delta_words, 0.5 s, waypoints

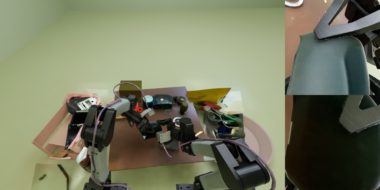R 89 716 420, -72 41 56, -9 -85 51, 85. L 38 701 414, 77 58 -26, 16 -57 -81, 74. Camera 818, -1 72 70, 100 1 0

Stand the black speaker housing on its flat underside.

R right 9 up 5 near 8 tipaway 0 open 5 L near 1 tipaway 0 close 13
